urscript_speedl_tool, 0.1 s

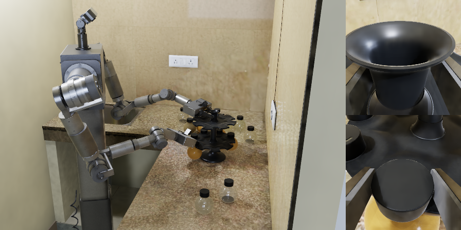R 116 816 1825, 67 44 59, 65 3 -76, 40. L 221 684 1869, 74 16 -65, -67 1 -75, 38. Camera 933, 0 34 94, 100 0 0

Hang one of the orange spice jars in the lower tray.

speedl(in_tool([-0.003, -0.003, 0.003, -0.07, 0.05, 0.09]), a=5) # right
rq_move(141) # right
speedl(in_tool([0.000, 0.000, 0.000, 0.00, 0.00, 0.00]), a=5) # left
rq_move(145) # left
